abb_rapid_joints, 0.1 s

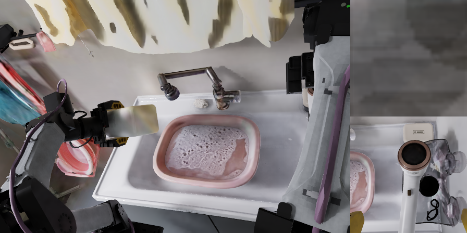R joints -13 76 98 -82 -6 -12, 277 -277 322, 51 -2 -86, 0 -100 2, 94. L joints 30 63 52 -50 44 -69, 270 254 203, 65 -42 -63, 73 12 67, 80. Camera -122 -194 715, 58 39 -71, 24 -92 -31
T_ROB_R: MoveAbsJ [-13.4,76.3,98.4,-82.1,-5.7,-11.8], vmax, fine, tool0;
T_ROB_R: g_MoveTo 94.4;
T_ROB_L: MoveAbsJ [30.2,63.1,52.3,-50.3,43.8,-68.7], vmax, fine, tool0;
T_ROB_L: g_MoveTo 79.9;

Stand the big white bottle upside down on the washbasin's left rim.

T_ROB_L: MoveAbsJ [38.6,67.9,56.6,-54.7,60.0,-66.8], vmax, fine, tool0;
T_ROB_L: g_MoveTo 39.2;
